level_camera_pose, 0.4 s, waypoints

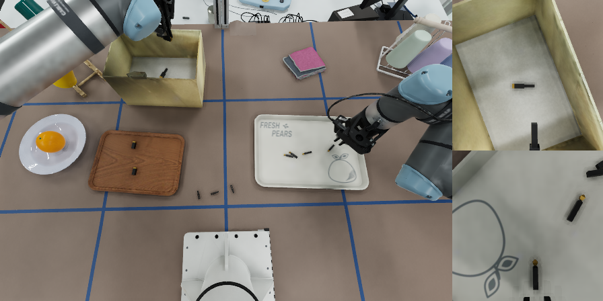R 393 610 227, 0 100 0, -68 0 73, 17. L -172 426 489, 1 100 0, 41 0 91, 10. Camera 648, 0 95 30, 100 0 0
R598652307500600500432500573017 L457607372501600500541500591010

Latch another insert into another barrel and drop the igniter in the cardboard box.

L457615372500600500541500591000
